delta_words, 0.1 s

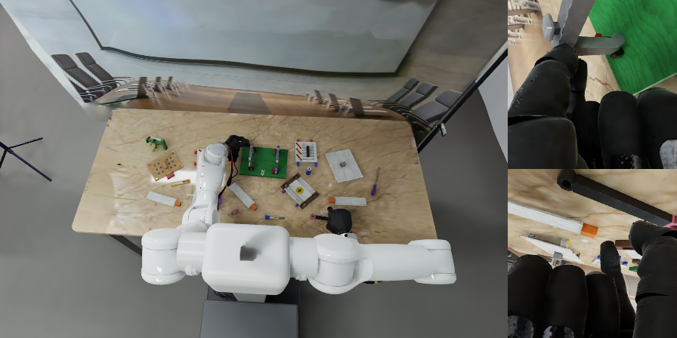R 314 1255 428, -42 82 39, -32 27 -91, 23, tips 9 -130 187, 11 -162 188, -3 -130 114, 11 -124 105, 25 -126 96. L -32 1222 794, 97 3 22, -16 76 63, 0, tips 0 152 192, -7 147 178, -25 138 99, -4 131 97, 12 130 94. Camera 1308, -1 88 47, 100 1 0

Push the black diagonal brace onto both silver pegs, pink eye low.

R right 7 down 12 away 2 tipaway 0 open 3t501499499 L right 0 tipaway 0t500500500i500500500
